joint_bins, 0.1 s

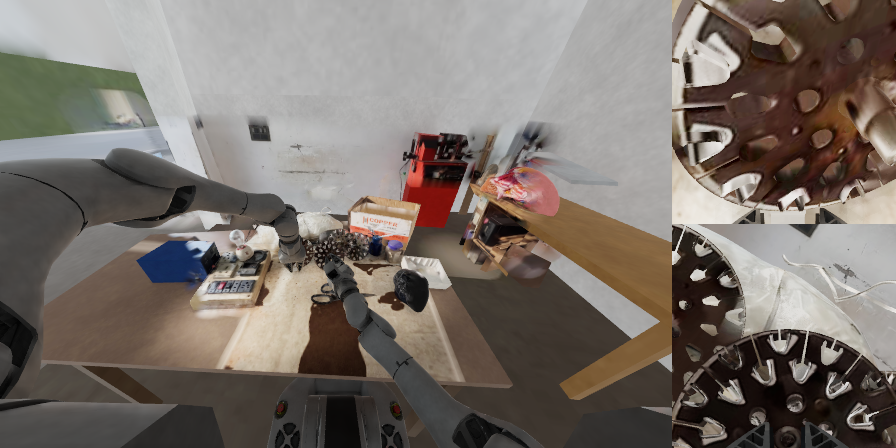R joints -70 -2 -30 -82 -29 -6 -9, 514 49 76, 94 31 -17, 35 -77 54, 13. L joints -23 31 127 -74 -155 19 43, 498 203 21, 30 7 -95, 22 -98 0, 24. Base. Camera -111 26 641, 85 0 -53, 0 -100 1

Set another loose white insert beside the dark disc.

128 128 128 128 128 128 128 21 128 128 128 128 129 128 128 53 128 128 128
